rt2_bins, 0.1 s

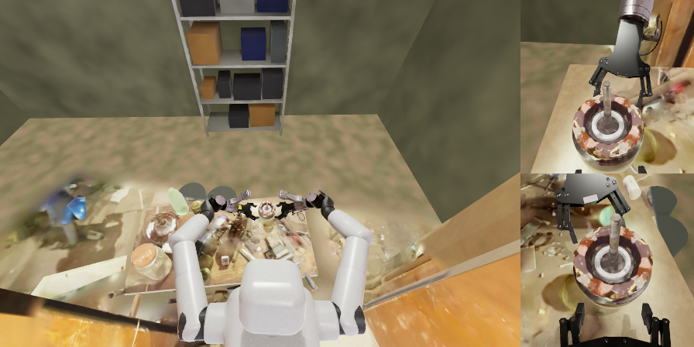R 561 -91 63, 14 73 -67, 98 -20 0, 71. L 563 40 60, 12 -80 -59, -99 -14 0, 71. Camera -58 31 1198, 62 -2 -78, -3 -100 0

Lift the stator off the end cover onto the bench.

0 129 130 126 128 128 128 0 129 126 125 128 128 128 0
